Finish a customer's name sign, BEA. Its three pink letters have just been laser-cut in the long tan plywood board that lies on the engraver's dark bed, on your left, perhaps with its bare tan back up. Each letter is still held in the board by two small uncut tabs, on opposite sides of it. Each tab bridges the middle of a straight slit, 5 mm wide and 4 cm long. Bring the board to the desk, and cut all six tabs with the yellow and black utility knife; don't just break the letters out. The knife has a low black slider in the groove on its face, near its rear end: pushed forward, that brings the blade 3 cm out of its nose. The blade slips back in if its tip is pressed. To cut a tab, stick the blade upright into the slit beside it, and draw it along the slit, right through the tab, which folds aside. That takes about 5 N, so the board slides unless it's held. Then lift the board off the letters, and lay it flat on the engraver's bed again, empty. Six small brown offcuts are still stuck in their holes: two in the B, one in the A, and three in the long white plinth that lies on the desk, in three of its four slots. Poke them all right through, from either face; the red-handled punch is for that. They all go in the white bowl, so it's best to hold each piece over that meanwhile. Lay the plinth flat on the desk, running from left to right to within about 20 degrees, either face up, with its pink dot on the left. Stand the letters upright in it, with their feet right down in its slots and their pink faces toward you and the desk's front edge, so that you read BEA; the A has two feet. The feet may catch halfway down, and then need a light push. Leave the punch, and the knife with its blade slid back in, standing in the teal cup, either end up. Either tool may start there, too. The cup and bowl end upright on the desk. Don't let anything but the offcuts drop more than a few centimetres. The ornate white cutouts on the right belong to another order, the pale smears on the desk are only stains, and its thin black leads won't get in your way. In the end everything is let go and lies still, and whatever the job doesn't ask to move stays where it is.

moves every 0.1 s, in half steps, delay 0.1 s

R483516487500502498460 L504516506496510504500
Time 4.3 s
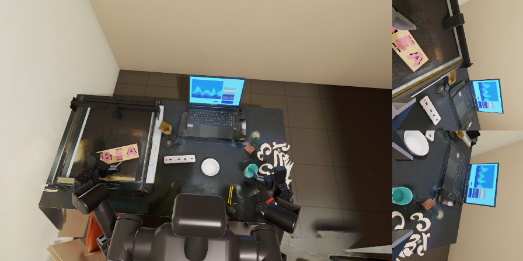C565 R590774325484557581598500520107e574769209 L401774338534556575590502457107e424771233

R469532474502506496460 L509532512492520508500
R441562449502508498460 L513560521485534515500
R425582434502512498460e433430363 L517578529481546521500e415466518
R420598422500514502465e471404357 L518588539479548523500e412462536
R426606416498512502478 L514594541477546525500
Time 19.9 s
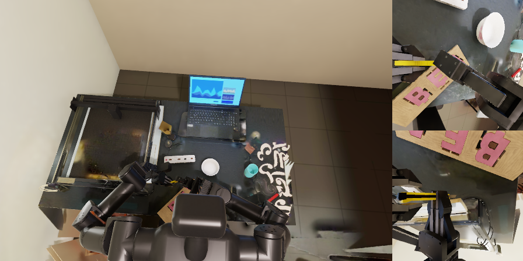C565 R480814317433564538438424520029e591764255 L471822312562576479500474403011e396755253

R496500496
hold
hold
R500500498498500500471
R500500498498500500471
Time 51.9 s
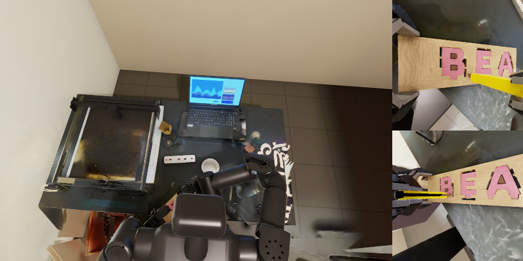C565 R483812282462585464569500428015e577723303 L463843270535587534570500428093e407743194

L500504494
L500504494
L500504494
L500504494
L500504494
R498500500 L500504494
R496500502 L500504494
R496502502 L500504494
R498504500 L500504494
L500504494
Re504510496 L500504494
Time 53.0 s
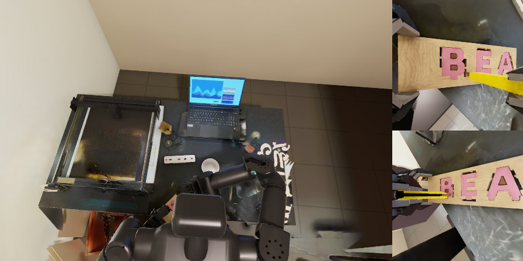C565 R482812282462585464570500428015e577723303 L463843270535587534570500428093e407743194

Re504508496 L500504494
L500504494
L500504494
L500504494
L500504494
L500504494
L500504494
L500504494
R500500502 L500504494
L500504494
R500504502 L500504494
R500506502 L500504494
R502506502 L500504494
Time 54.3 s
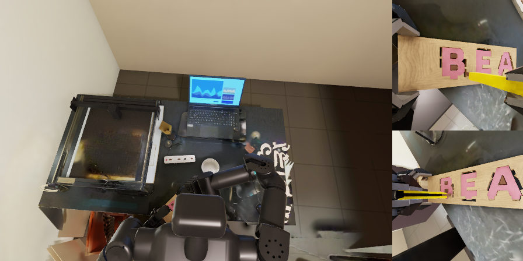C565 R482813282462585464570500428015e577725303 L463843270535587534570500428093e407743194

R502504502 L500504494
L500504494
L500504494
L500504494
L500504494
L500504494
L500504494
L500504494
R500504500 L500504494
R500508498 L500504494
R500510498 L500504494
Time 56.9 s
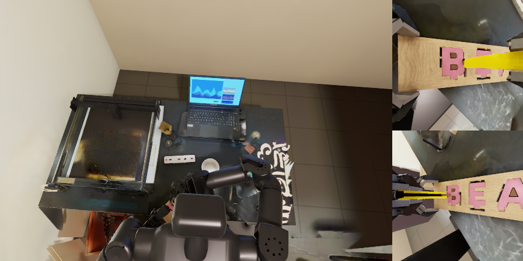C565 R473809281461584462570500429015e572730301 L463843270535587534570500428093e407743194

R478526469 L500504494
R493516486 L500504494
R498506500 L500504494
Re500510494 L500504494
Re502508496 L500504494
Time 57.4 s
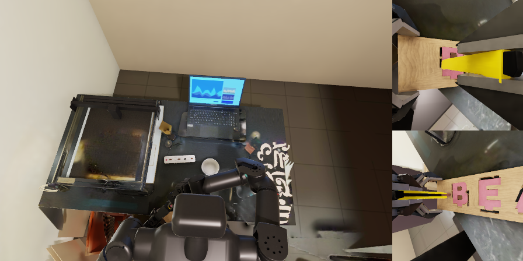C565 R470813278460583461570500429015e569733300 L463843270535587534570500428093e407743194

L500504494
L500504494
L500504494
L500504494
L500504494
L500504494
L500504494
R500500502 L500504494
L500504494
R500502502 L500504494
R500504502 L500504494
R500504502 L500504494
Re502510494 L500504494
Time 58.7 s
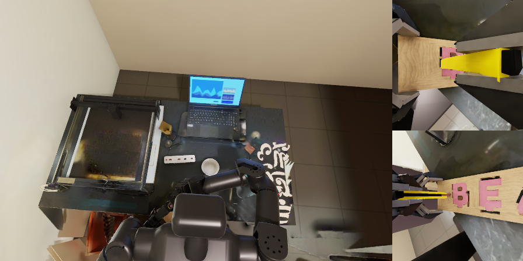C565 R470813278460583461570500429015e570735299 L463843270535587534570500428093e407743194

Re502510494 L500504494
L500504494
L500504494
L500504494
L500504494
L500504494
R500504502 L500504494
R500508502 L500504494
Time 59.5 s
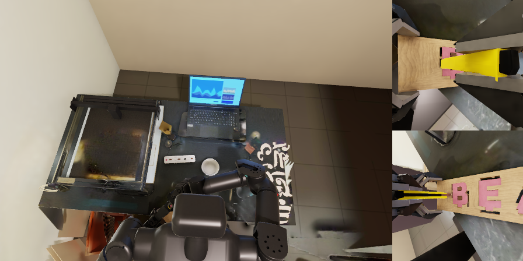C565 R470813278460583461570500429015e570736299 L463843270535587534570500428093e407743194

R500508500 L500504494
R502508498 L500504494
R496508502 L500504494
R492508506 L500504494
R489504511 L500504494
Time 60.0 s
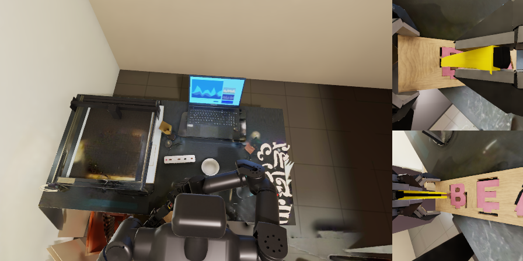C565 R469815279460583461570500428015e569737298 L463843270535587534570500428093e407743194

R487502511 L500504494
R483500515e486510497 L500504494
R483500515e486510495 L500504494
R486496505 L500504494
R490490501 L500504494
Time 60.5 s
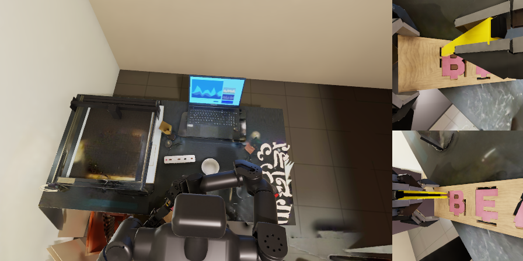C565 R466815282460583461570500429015e567737298 L463843270535587534570500428093e407743194

R496482500 L500504494
R498474500 L500504494
R513458523502498498490 L500504494
R526444547 L500504494
R541462562506500498490 L500504494
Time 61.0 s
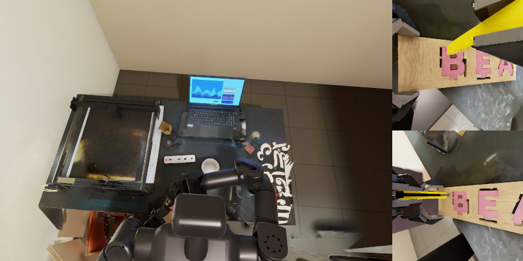C565 R468809284461583460571499429015e568735300 L463843270535587534570500428093e407743194

R553490559506500496490 L500504494
R544526532 L500504494
R527548511504502498490 L500504494
R514540495 L500504494
R506522494 L500504494
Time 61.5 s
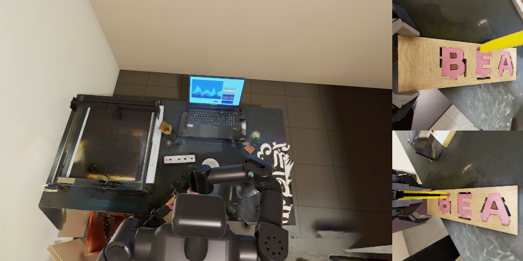C565 R477812293463585464570500429015e574731300 L463843270535587534570500428093e407743194

R500508500 L500504494
L500504494
L500504494
L500504494
L500504494
L500504494
L500504494
L500504494
R500490496 L500504494
R498480492 L500504494
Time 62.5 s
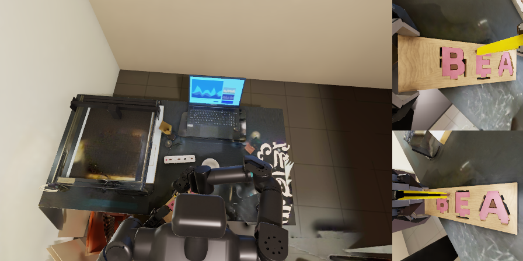C565 R477812293463586464570500429015e574732300 L463843270535587534570500428093e407743194

R482468467498500502490 L500504494
R471464445496500504490 L500504494
R464498430494498506490 L500504494
R466536430494498506490 L500504494
R484540451 L500504494
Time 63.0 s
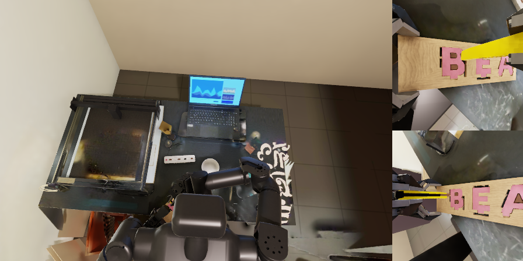C565 R471810282460584462570501429015e572733300 L463843270535587534570500428093e407743194

R493526476 L500504494
R498512496 L500504494
R500504496 L500504494
L500504494
L500504494
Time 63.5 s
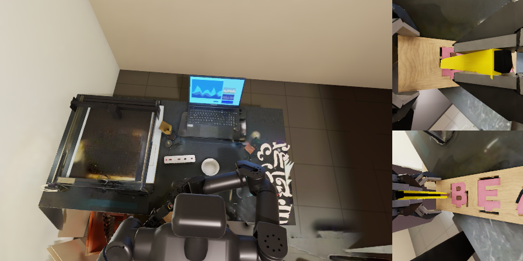C565 R470814278460583460570500429015e570737298 L463843270535587534570500428093e407743194

L500504494
L500504494
L500504494
L500504494
R500502500 L500504494
R500506500 L500504494
R500508500 L500504494
R500506500 L500504494
R500506500 L500504494
R500506500 L500504494
R500504500 L500504494
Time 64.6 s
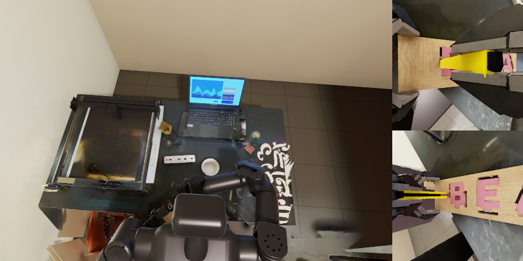C565 R470816278460583460570500429015e570738297 L463843270535587534570500428093e407743194

L500504494
L500504494
L500504494
L500504494
L500504494
L500504494
L500504494
R496504502 L500504494
R492506506 L500504494
R489504511 L500504494
R487502513 L500504494
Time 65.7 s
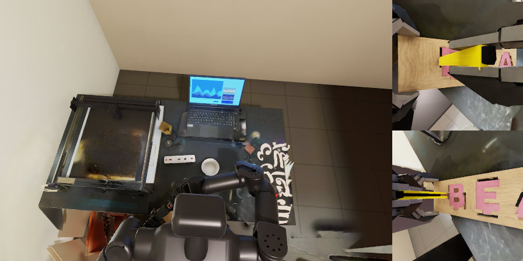C565 R469817279461583460570499429015e568738297 L463843270535587534570500428093e407743194

R483498517 L500504494
R479496521 L500504494
R481490517 L500504494
R488486507 L500504494
R496480502 L500504494
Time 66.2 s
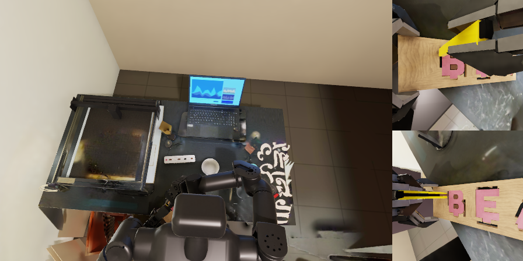C565 R466817282461583460570499429015e566738298 L463843270535587534570500428093e407743194

R498472502 L500504494
R517458521502500500490 L500504494
R536446538 L500504494
R549466556506502496490 L500504494
R553488559508500496490 L500504494
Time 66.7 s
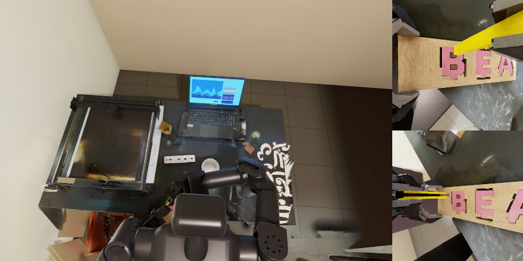C565 R470809286461583461570499429015e570734300 L463843270535587534570500428093e407743194

R538518540 L500504494
R523542523502502496490 L500504494
R512536505 L500504494
R504518500 L500504494
R500506500 L500504494
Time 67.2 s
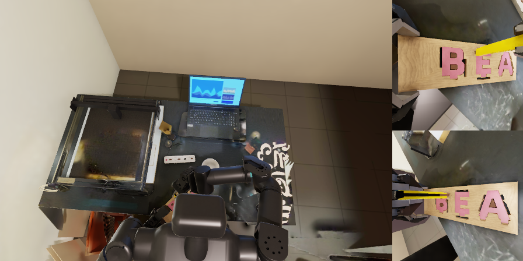C565 R477814293463586463570499429015e574732300 L463843270535587534570500428093e407743194

L500504494
L500504494
L500504494
L500504494
L500504494
L500504494
L500504494
R500506500 L500504494
R500514500 L500504494
R500520498 L500504494
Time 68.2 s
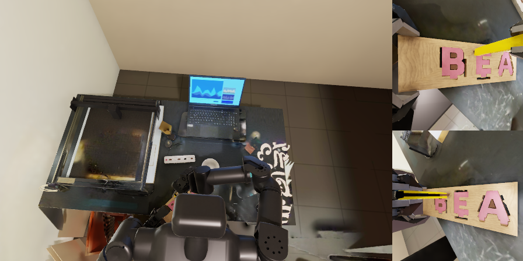C565 R477815293463586463570500429015e574733300 L463843270535587534570500428093e407743194

R500524498 L500504494
R500520498 L500504494
R500514498 L500504494
R500506498 L500504494
R502504498 L500504494
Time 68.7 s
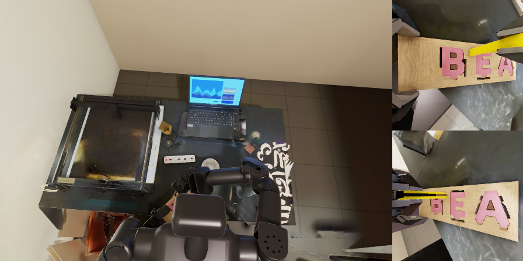C565 R477819293463585463570500429015e573734299 L463843270535587534570500428093e407743194

R502504498 L500504494
R502504498 L500504494
R502504498 L500504494
R502504498 L500504494
R502504498 L500504494
R502504498 L500504494
R504488498 L500504494
R504470500 L500504494
R531450514500508500490 L500504494
R558442529502518500490 L500504494
R590450544502528500490 L500500494
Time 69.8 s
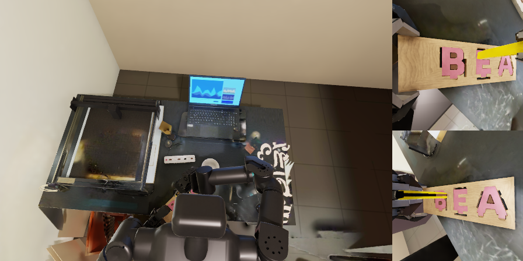C565 R481813294462586464567499426015e579731299 L463843270535587534570500428093e407743194

R604454547500530500490 L500498494
R617462552500532498490 L500492494
R615462552502534498490 L500486498
R617464550502534498490 L502476502
R617466548502534498490e587454440 L504468504
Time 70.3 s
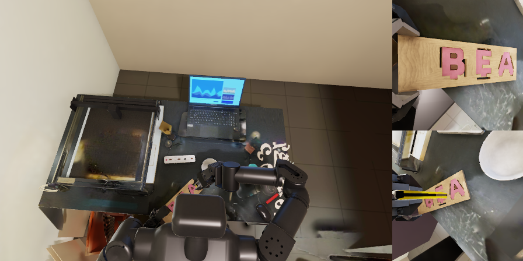C565 R509803306455586476544498410015e604722289 L462842269534588533570500428093e407742194

R619468548502534498490e579454436 L504462504
R621470548504532496490 L504462504
R620474546502532496490 L504474504
R618474544502532498490 L504486504
R620476546504534496490 L502492504
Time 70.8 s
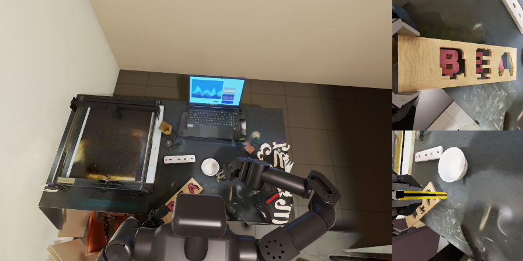C565 R539796317452587491515498401015e623713273 L462835269534588533570500428093e406739192

R622478546502534496490 L502494504
R624480546502532496490 L504494504
R627482548504532496490 L504494504
R620486544504532496490 L504494506
R616490540502530494490 L504494506
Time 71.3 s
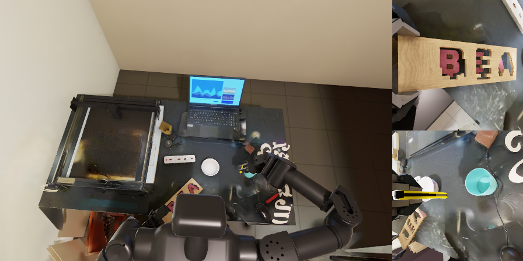C565 R573792330456589508484500401015e631707258 L462835269534588533570500428093e405739192

R579500526500520496490 L504494506
R545510518502512498490 L504494506
R516510507 L504494506
R506504500 L504496504
L502498504
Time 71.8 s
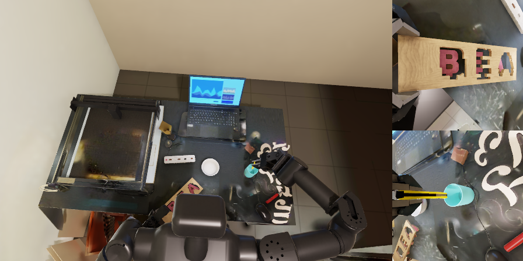C565 R585793334459590513474502404015e632707254 L462835269534588533570500428093e405739192

hold
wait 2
R500514502498502500490 L487482511
R500528506498504502490 L473464519
R502562502 L450442535500498502490
R508588498498502500490 L434428543
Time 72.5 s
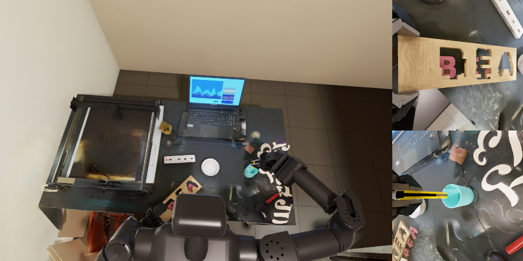C565 R585797335458590513472501404015e632708256 L459829272535588533570499428093e403737193

R508590492 L421426554
R506576492 L415430556500496504490
R504552494 L407438563500496504490
R504536496 L405444569502496502490
R502516500 L398454575504496504490e487514525
